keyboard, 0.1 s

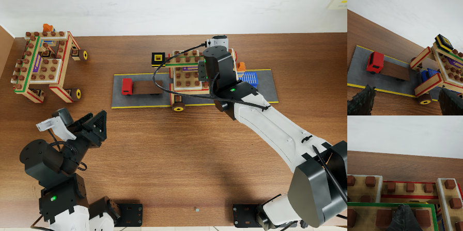R 119 572 421, 2 48 88, 100 -7 1, 0. L -229 550 212, 27 25 93, 83 -55 -9, 60. Camera 785, -1 93 36, 100 1 0

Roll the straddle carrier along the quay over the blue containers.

R> d8
